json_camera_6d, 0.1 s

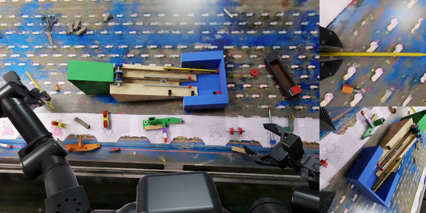R 337 103 879, -49 -37 79, 72 -68 12, 103. L -558 -29 1156, -10 4 99, 78 -62 10, 21. Camera 1102, -7 -24 -97
{"right": {"position": [0.337, 0.103, 0.879], "rotation": [-0.496, -0.626, -0.602, 0.720, -0.684, 0.118], "gripper": 0.103}, "left": {"position": [-0.558, -0.029, 1.156], "rotation": [-0.623, -0.781, -0.032, 0.775, -0.623, 0.102], "gripper": 0.021}}

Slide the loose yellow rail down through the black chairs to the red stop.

{"right": {"position": [0.337, 0.103, 0.879], "rotation": [-0.496, -0.625, -0.603, 0.719, -0.685, 0.119], "gripper": 0.103}, "left": {"position": [-0.558, -0.027, 1.159], "rotation": [-0.624, -0.780, -0.032, 0.775, -0.624, 0.099], "gripper": 0.018}}
